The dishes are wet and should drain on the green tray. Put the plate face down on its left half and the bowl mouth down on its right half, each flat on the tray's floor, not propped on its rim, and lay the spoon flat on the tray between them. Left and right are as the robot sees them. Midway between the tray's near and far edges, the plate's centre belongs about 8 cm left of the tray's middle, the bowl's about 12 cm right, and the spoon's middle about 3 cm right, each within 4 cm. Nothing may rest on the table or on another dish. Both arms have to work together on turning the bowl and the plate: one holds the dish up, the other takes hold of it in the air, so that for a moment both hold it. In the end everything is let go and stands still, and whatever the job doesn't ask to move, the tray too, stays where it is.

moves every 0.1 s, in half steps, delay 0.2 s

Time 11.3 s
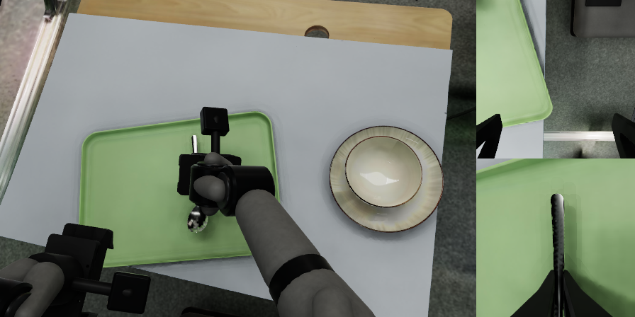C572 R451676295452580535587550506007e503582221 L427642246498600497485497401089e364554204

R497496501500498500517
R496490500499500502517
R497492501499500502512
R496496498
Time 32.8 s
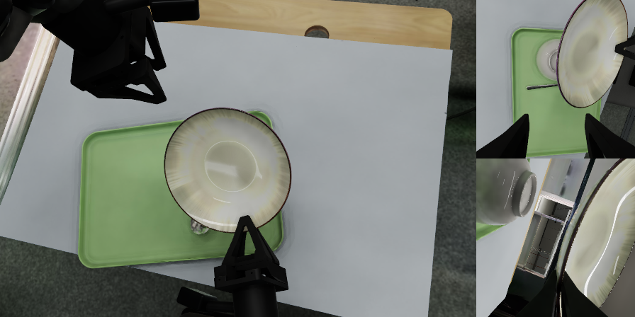C572 R478643268487519597469406514003e545595190 L460604302529595487511483402041e402545232

R500470515511500500497e502502496 L508502497
R501470513512498503497 L505500498
R500468515511498500497
R500470515508500501497
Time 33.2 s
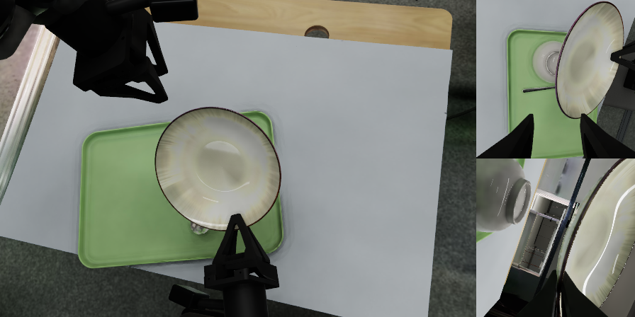C572 R475643269487516598468406511003e543598191 L460605302531594485511480403037e403546232

R502478512506500501497
R500488504
R501494503
R501496503
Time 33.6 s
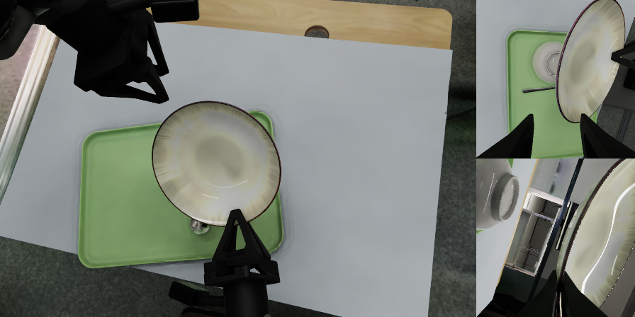C572 R476640270487513598468406508003e543597191 L460605302531594484511480403037e403546232

R501496503
hold
hold
hold
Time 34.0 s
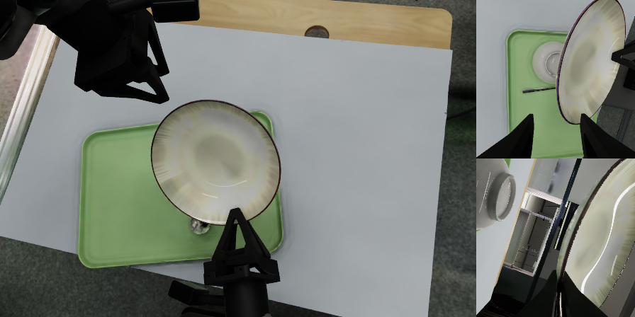C572 R476639271486512598468406507003e543597191 L460605302531594484511480403037e403546232

hold
L509526495498498499493
L515544491498498499493
L515552491
L515542491497500501500
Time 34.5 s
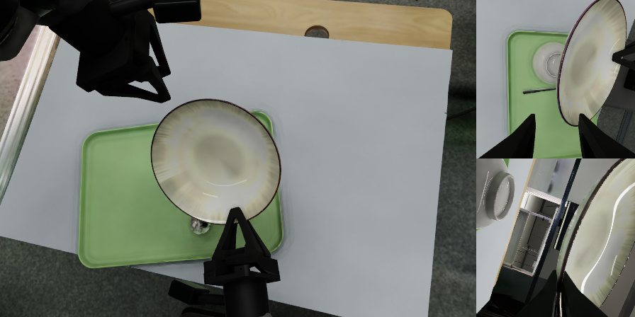C572 R476639271486512598468406507003e543597191 L461607302531594485511480403032e403547232

L512532492
L511526496
L503524499
L501520498
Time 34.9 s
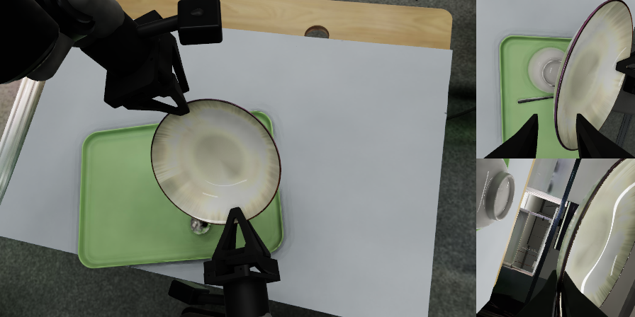C572 R476639271486512598468406507003e543597191 L464613300532593483510479403030e404550234

L503516497
L503514499
L505514498
L503514497
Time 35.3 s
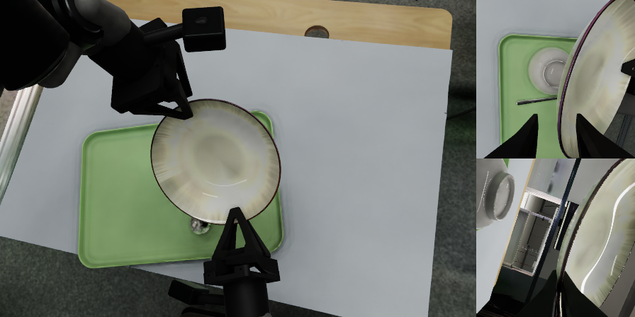C572 R476639271486512598468406507003e543597191 L465617300531593483511479403030e404552234

L503514497
L501510498
L501506498500498500470
L500504500500498500470
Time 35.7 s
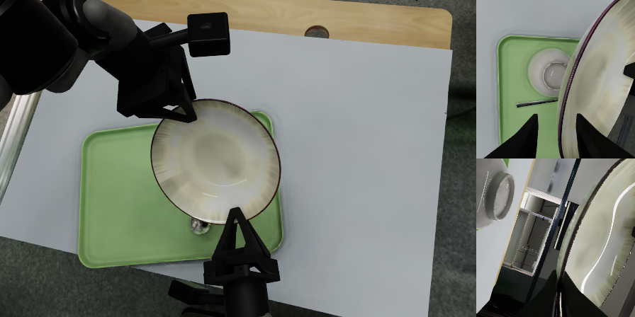C572 R476639271486512598468406507003e543597191 L465619300531593483511479403030e404553234

L500502500500500500485
hold
hold
hold
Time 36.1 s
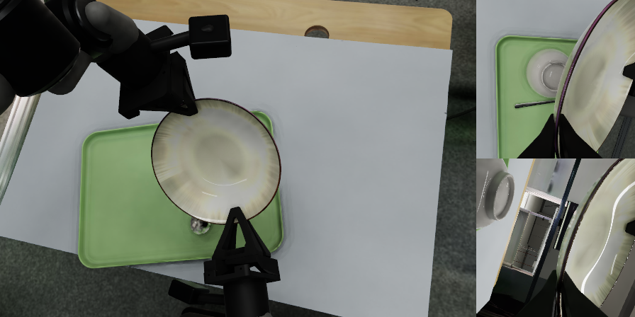C572 R476639271487512598468405507003e543597191 L466619299532593483512478403003e404554234

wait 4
R498502499500500500525
R498502499500500500525
R501504498500502500518
R503506499
R502504501 L501494503
L501494503
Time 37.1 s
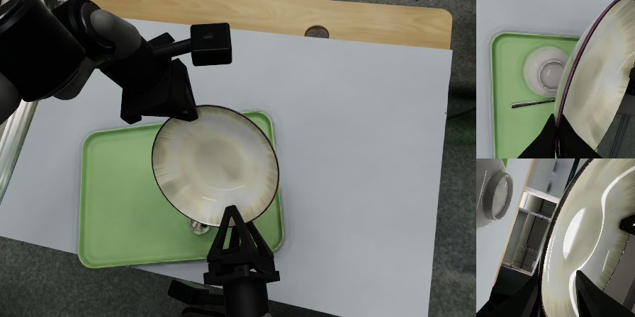C572 R476639271487511598468405507027e543597191 L465622298531593482512477403003e404555234

L501494503
R502500479 L501496503
R505498459
R516496442493498501508 L489500495512498503498
R536496437488498502508e546482444 L475502492522498505498
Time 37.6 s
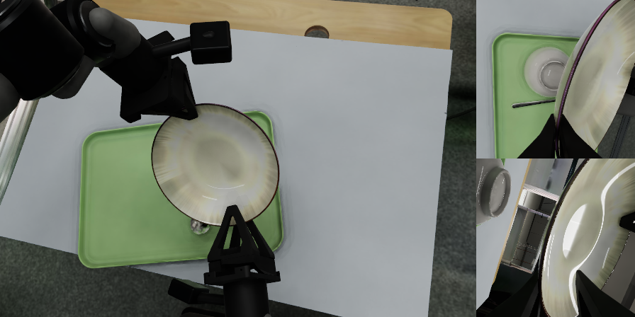C572 R476638269488511599469405506027e544596190 L465621298531593482512477403003e403554234

R571500456477500503530e565456424 L454510480531496509498
R598514475463502506526 L432518482538490514498
R603512483461504505532 L427518477539490515498
R591508487466502503520 L431516477542492514498
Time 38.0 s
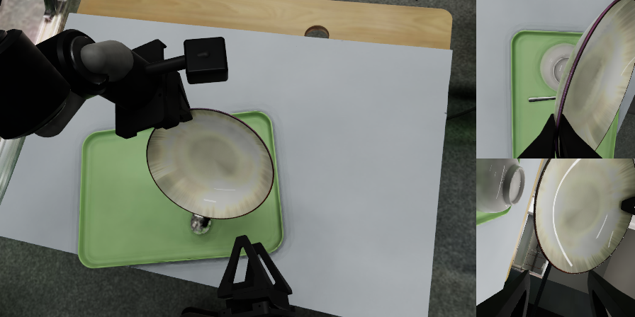C572 R483637259484521597472405516052e553590181 L462621297527596502513498401003e395554231

R564508488475502502518 L433514478543494512498
R550506491482502501509 L434516476540494513498
R523506492490500502505 L432518475539492515498
R508502497 L434516476542492514498
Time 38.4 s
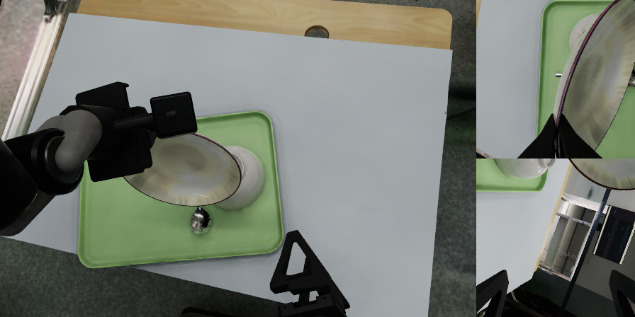C572 R499638258485539591475410535083e561576172 L450622293518592534515531406003e380554223

R503504497 L438518478543494512498
R502506496 L439522480544494514498
R502506496 L445528481542492514498
R502506496 L454528480542494514498
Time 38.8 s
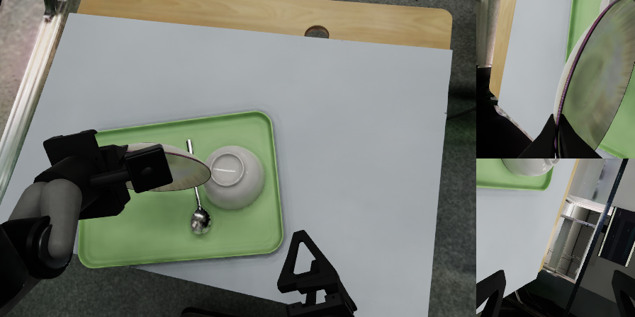C572 R500638257484541590475410536085e562573170 L439624289509578562515560422003e372558216

R502504496 L464528482542494514498
R502502496 L468528484544494514498e476626459
R501502498 L472536484543494512498
L473556471536494511498
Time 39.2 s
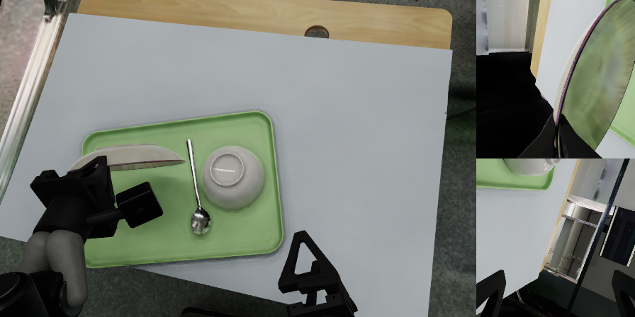C572 R501638257484541590475410537085e562573170 L431626288499553585511585448003e368571210

L479550473532496512498
L487530486534496508498
L492520492524498506498
L498520490515498504498
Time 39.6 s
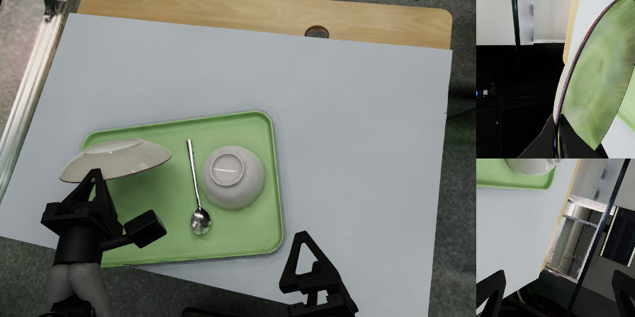C572 R501638257485542590475411537085e562573170 L425634285493530595504595470003e366592201

L501508494508500501498e505528478
L503496499
L505496498
L507494499
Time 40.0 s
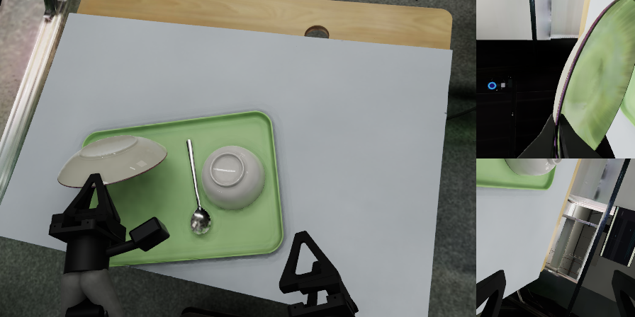C572 R501638257485542590475411537085e562573170 L423637285490518598501598482003e368603195

L505494498
L505496498
L503498499
hold
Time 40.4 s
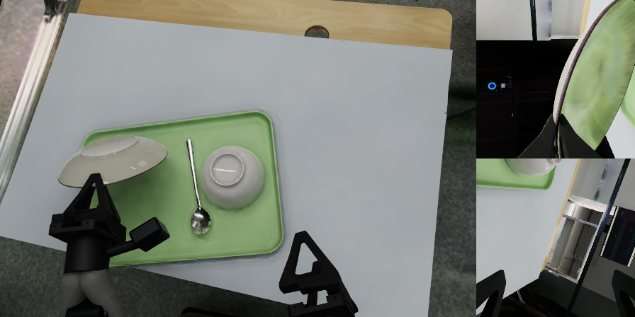C572 R501638257484542590475411537085e562573170 L424637285490518598502598482003e368603194

hold
L500518500497502497498
L500536500492504492498
L494540499493500495498
L491532501e510534472
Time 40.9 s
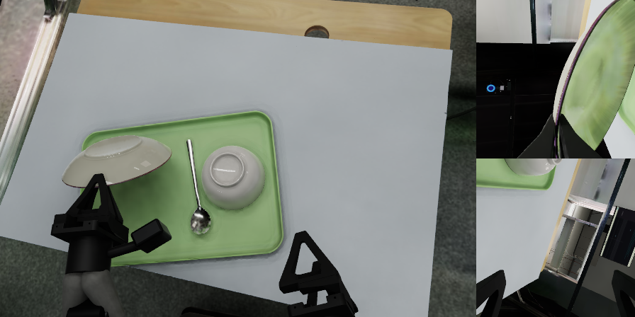C572 R501638257484542590475411537085e562573170 L425638285493519598504598481003e368604193

L497518503e510528476
L501510498
L501500498497500503514
L500494500495498507510
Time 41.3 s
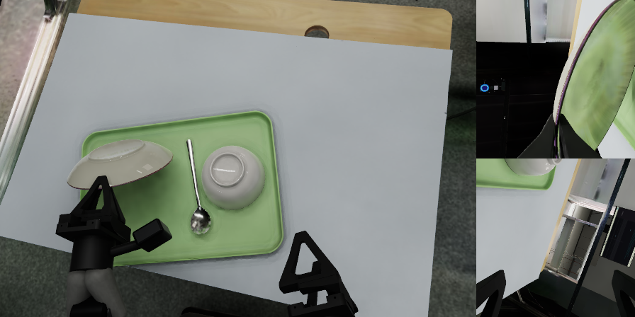C572 R501638257484542590475411537085e562573170 L423642285492520598504598480003e369608190

L498502490483498504519
L497520477472498499511e489492489
L494540467468498499517e489496485
L494556458468498499512
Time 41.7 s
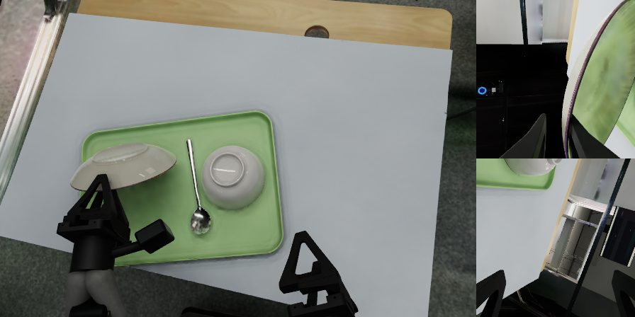C572 R501638257484542590475411537085e562573170 L425641284493526596503597475020e368606191

L494568458470498500518
L496568463474498500513
L494574467474498500518
L493578471474498500512
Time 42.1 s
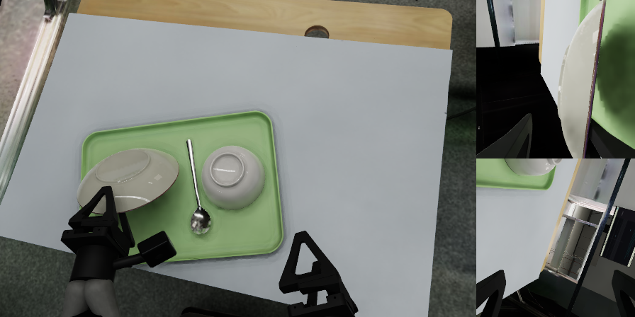C572 R501638257484542590475411537085e562573170 L426648278493541591504591459043e367605190

L495572481477498499516
L499566487479498498511
L501556487483500499510
L498546490489500500505
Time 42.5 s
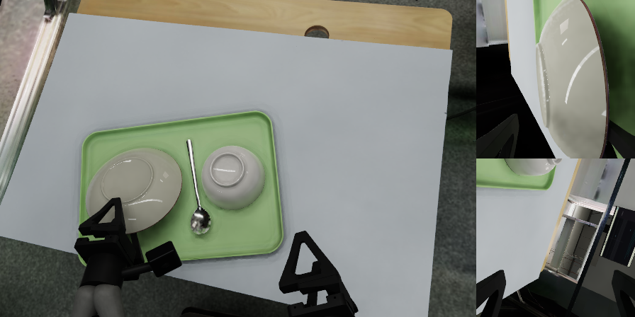C572 R501638257484542590475411537085e562573170 L425661274493554584505584447064e368607188

L498530484491498501500
L498518480489498500500
L498512475487498499500e494486508
L498508473487498499500
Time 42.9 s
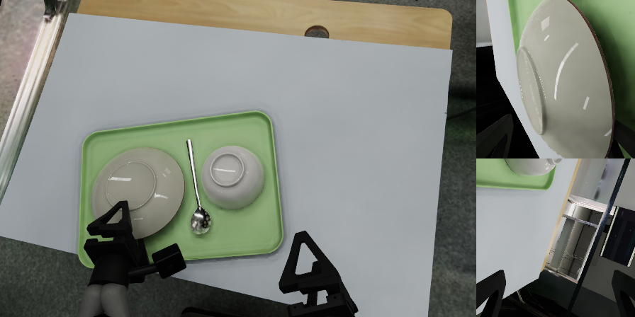C572 R501638257484542590475411537085e562573170 L425667273493557582504582443071e369608188

L492504483491498501500
L494498482488498502500
L493496475484498502500
L494502478487498501500
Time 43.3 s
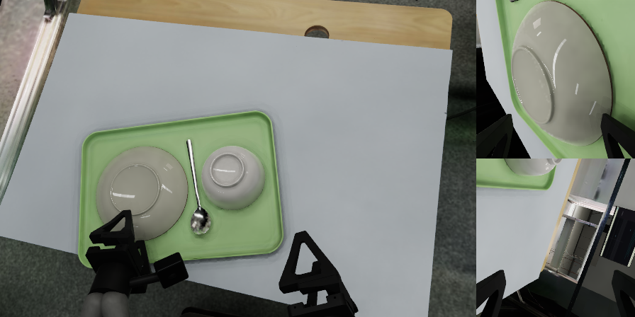C572 R501638257484542590475411537085e562573170 L427667269495562578506578438071e368606189

L491512485491498501500
L491518490493498501500
L492518488493498501500
L494516489493498501500
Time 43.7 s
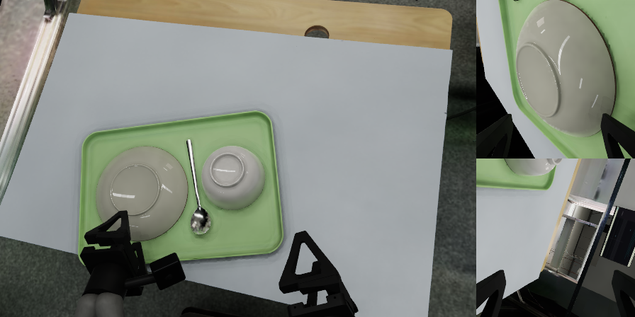C572 R501638257484542590475411537085e562573170 L427664268494564576506577436071e367604190

L494516489493498501500e499494506
L494510493
L494504499
L495502502
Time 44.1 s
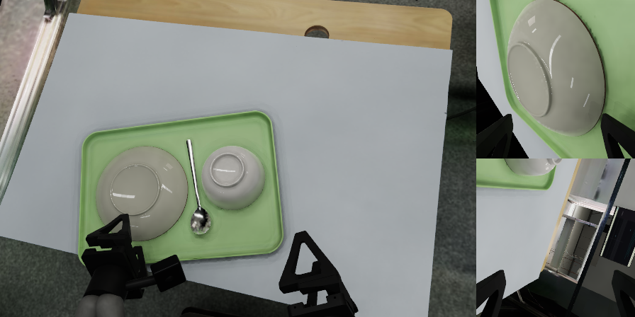C572 R501638257484542590475411537085e562573170 L427666266494567574507574433071e367604190

L496504498
hold
hold
hold
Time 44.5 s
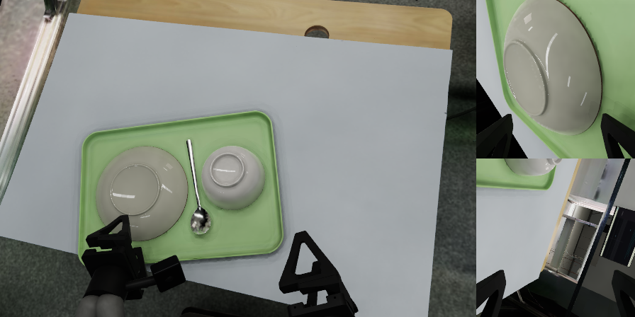C572 R501638257484542590475411537085e562573170 L426667266494567574506574433071e367603191

hold
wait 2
L502470494489500500500
L502440490479500498500
L515418506479504482500
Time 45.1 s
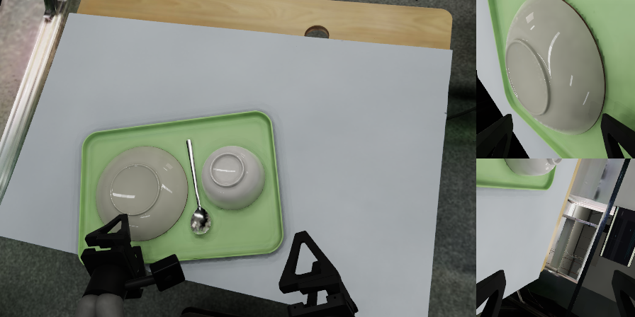C572 R501638257484542590475411537085e562573170 L426666266493567574506574433071e367603191

L517424516481506472500
L518432514481508468508
L515424520483506469508e480368526
L513418530487506470508
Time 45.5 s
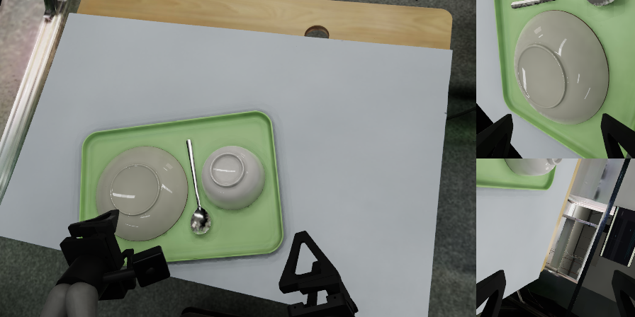C572 R501638257484542590475411537085e562573170 L428655265502578562513561422071e362589197

L514422528487506470500
L517430516483506469506
L519434511479506467500
L508458512490504483500e503448493
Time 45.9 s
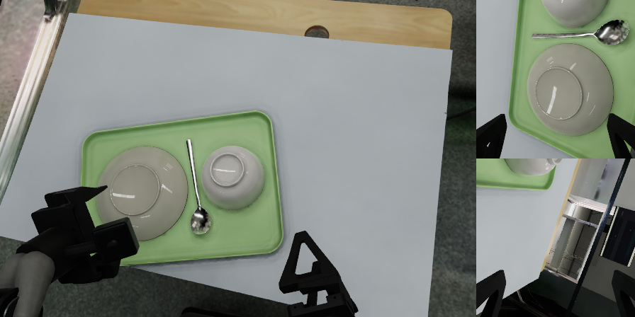C572 R501638257484542590475411537085e562573170 L431640270523583552522547415081e358566199

L499484508e505474498
L508498497
L513496501
L511498500
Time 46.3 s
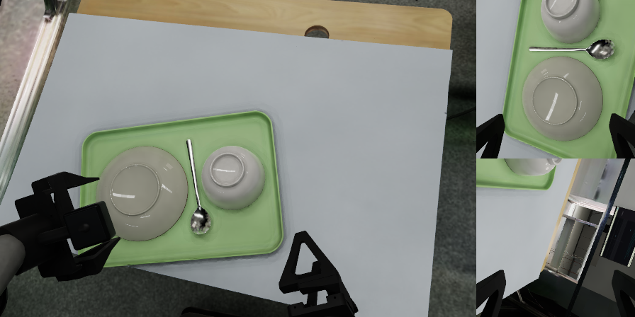C572 R501638257484542590475411537085e562573170 L432632270534584543526535410085e358555197

L510498502
L506498501
hold
hold
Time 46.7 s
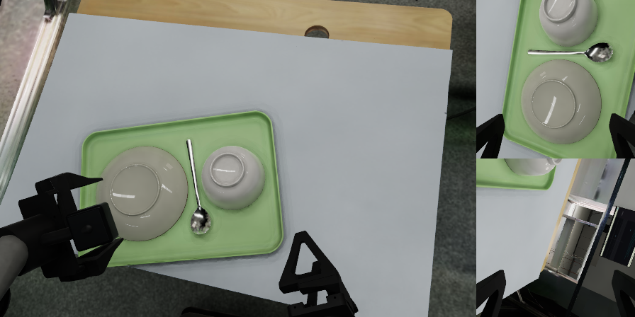C572 R501638257484542590475411537085e562573170 L433632270535583543525535410085e358555197

hold
hold
hold
hold
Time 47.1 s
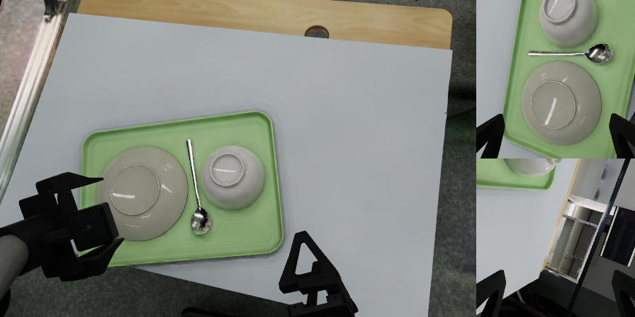C572 R501638257484542590475411537085e562573170 L433632270536583543525535410085e358555197

hold
hold
hold
hold
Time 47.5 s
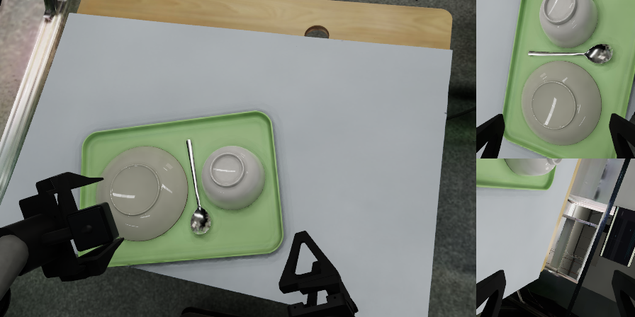C572 R501638257484542590475411537085e562573170 L433632270536583543525535410085e358555197

hold
hold
hold
hold
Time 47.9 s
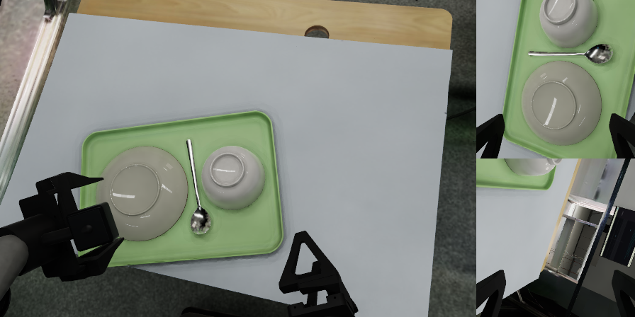C572 R501638257484542590475411537085e562573170 L433632270536583543525535410085e358555197

done
